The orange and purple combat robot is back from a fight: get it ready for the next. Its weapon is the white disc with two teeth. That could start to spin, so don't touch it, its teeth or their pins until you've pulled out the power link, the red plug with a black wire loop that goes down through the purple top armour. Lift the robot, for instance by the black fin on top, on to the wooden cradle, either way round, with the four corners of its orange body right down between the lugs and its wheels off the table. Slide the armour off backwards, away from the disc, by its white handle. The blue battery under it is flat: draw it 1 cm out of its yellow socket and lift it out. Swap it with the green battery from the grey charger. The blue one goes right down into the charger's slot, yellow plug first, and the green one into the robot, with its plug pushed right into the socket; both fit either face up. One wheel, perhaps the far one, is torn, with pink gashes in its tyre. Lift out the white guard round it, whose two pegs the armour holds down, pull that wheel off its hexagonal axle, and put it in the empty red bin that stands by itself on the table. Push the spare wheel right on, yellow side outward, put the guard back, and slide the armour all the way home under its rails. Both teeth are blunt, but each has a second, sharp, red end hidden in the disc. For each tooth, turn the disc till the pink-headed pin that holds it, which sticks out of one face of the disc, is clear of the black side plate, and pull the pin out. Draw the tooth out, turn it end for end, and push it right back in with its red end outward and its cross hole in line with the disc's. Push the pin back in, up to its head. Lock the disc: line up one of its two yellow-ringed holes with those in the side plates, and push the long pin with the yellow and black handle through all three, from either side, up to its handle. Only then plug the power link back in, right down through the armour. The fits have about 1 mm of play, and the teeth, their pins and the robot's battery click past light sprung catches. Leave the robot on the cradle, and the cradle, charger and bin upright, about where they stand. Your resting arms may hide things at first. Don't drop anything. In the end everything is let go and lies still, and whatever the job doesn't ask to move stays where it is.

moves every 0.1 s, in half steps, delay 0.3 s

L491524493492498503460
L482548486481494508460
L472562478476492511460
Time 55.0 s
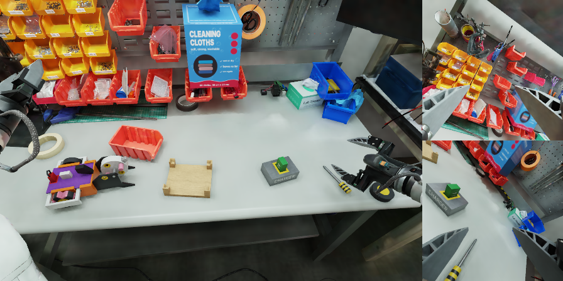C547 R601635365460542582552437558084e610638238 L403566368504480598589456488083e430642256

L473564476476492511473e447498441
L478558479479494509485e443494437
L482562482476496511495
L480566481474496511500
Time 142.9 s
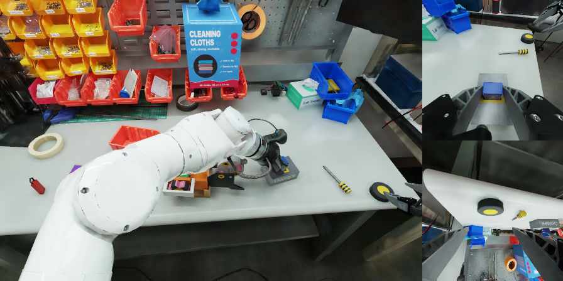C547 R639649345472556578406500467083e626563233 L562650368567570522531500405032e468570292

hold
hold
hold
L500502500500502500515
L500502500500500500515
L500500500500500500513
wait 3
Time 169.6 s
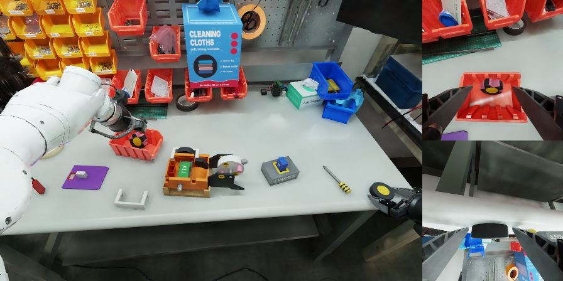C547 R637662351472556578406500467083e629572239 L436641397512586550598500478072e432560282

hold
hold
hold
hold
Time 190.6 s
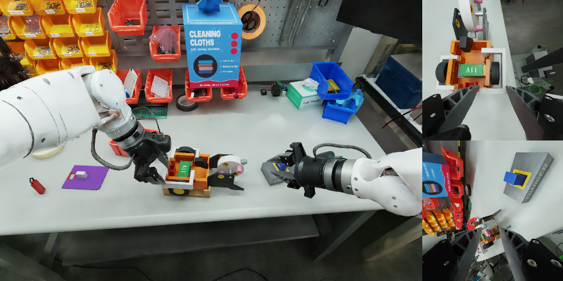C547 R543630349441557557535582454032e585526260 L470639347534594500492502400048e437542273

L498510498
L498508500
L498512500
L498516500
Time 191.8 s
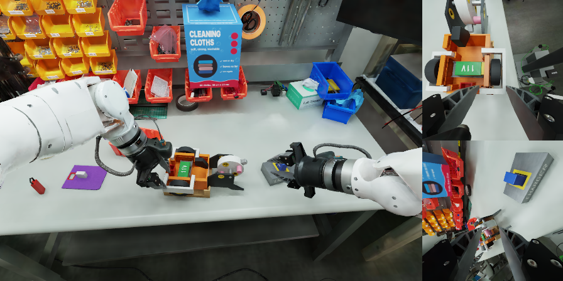C547 R543630349441557557535582454032e585526260 L470644347534594499492502400048e437544274

L498514500
L498512500
L498506500
hold
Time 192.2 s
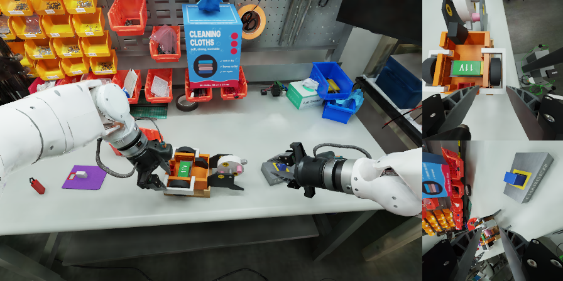C547 R543630349441557557535582454032e585526260 L470647347534594499492502400048e437544275

hold
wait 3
L500502500500502502514
L500502500500502502513
L500500500500500500512
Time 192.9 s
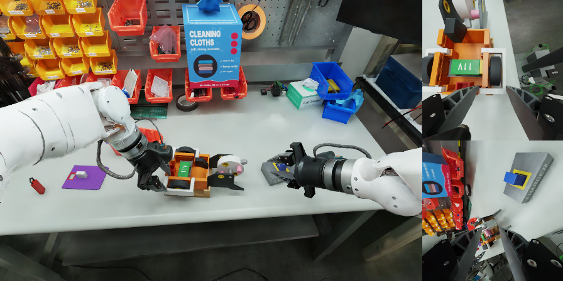C547 R543630349441557557535582454032e585526260 L470648347534594499492502400048e437545275

hold
hold
hold
hold
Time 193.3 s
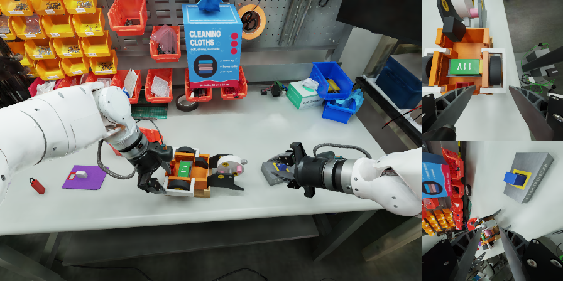C547 R543630349441557557535582454032e585526260 L470648347534594499492502400060e437545275

L500472500
L498446500502502500500
L479446507516514504485
L461464509526524505485
L447484506525526507491
L443494505525524507500
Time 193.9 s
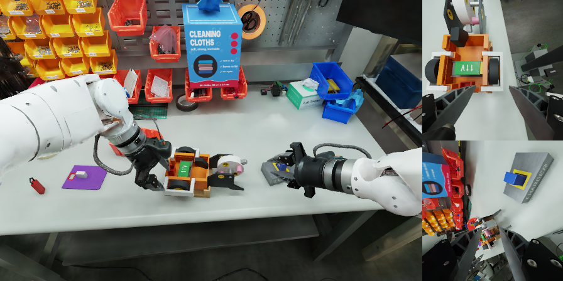C547 R543630349441557557535582454032e585526260 L468640347533594502487506401055e436542272

L443502503525526507500
L443504503525526509500
L443506503523524511500
L443506503523526511500e462500467
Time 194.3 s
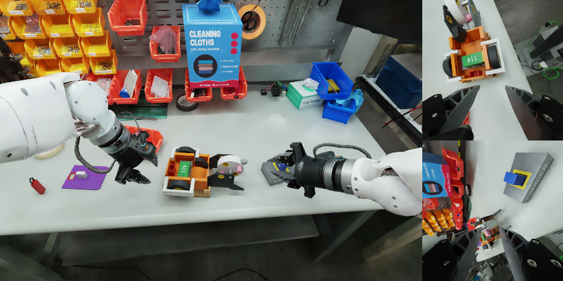C547 R543630349441557557535582454032e585526260 L457639349530595514467524408046e431538265

L443508503525526513500e458504467
L447508504525526511500
L449508502523526513500
L443510503522524515500
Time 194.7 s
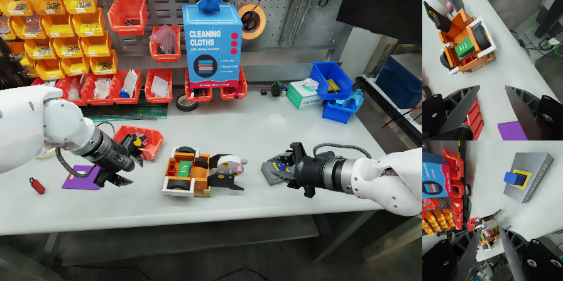C547 R543630349441557557535582454032e585526260 L445640351525593526449535422046e425537259

L447508504522524515500
L445510503522524517500
L447510504522524519500
L447512504520524519500
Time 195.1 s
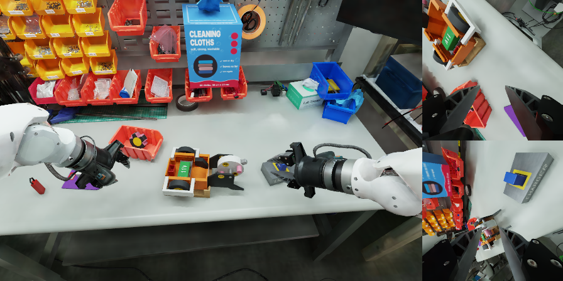C547 R543630349441557557535582454032e585526260 L434642352521590537431541440046e418539253

L447512504520524519500
L445512505522524519500e461528469
L445512503520522521500e463528471
L445512503520522521500
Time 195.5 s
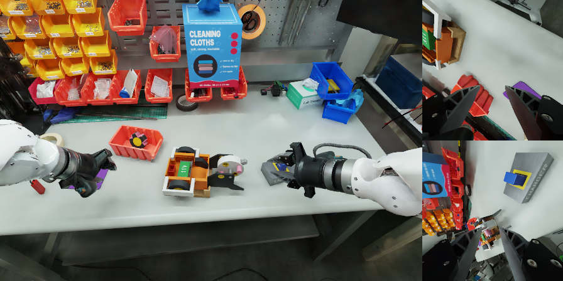C547 R543630349441557557535582454032e585526260 L423644353516586548416538461046e411542247

L447510506519522523500
L445512503519520523500
L447512504519520525500
L451512502515518522500
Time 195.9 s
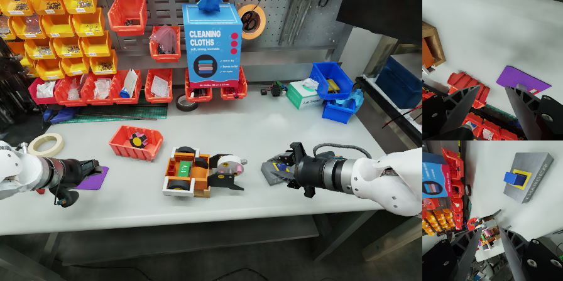C547 R543630349441557557535582454032e585526260 L412646355512580558406528481046e405547242

L468510500508512515500
L469506502508508513500
L471506503508508513500
L474508501507508511500
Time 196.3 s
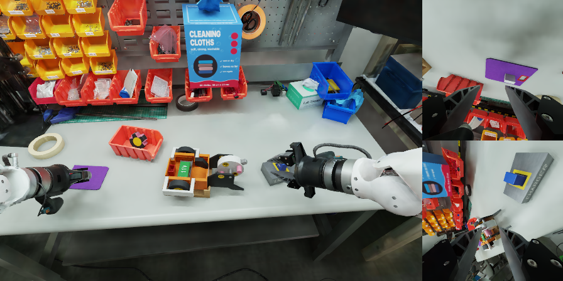C547 R543630349441557557535582454032e585526260 L403648356508575566401515495046e403550240

L478506501505506509500
L480506500505504509500
L488504501503502504500
L490504499501504504500
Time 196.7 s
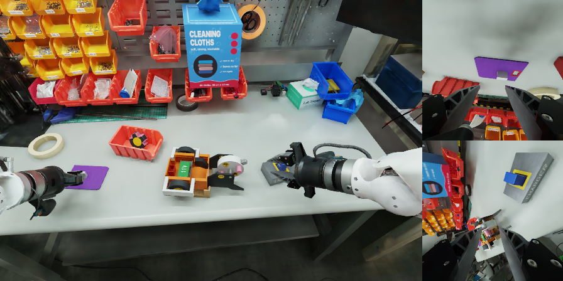C547 R543630349441557557535582454032e585526260 L398649356506572569400507502046e402551239

L486504500503504506500
L482504502505504509500
L486504500503502506500
L492502499
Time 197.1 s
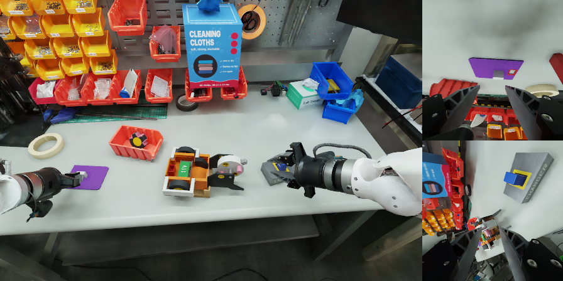C547 R543630349441557557535582454032e585526260 L396649357505570571400503505046e401551239

L496502500
hold
hold
L497524512
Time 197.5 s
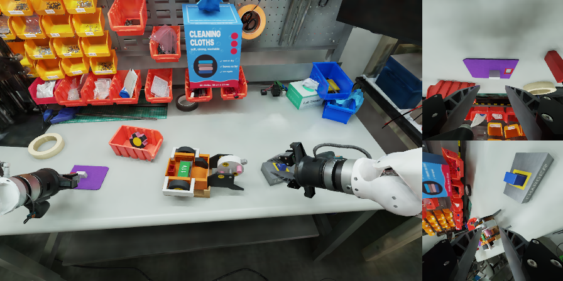C547 R543630349441557557535582454032e585526260 L395649357504569572400500505046e401552240

L496540520
L496540516
L498528518
L500524520
L500520520
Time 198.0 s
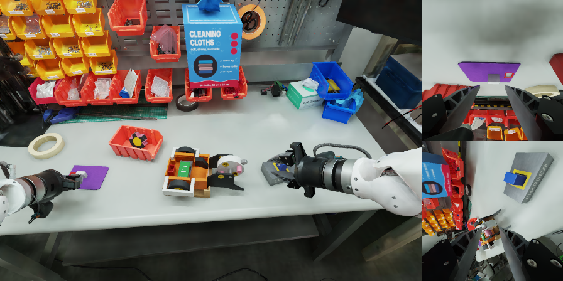C547 R543630349441557557535582454032e585526260 L394655359504569572400500506046e401555244

L500514516
L501510512
L503508512
L503508512
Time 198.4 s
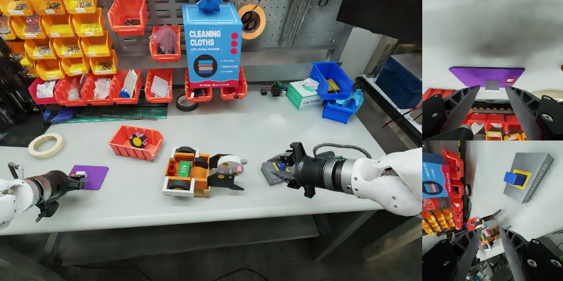C547 R543630349441557557535582454032e585526260 L394659363504569572400500505046e401558248

L503508512
L501508512
L501504510
L501500506
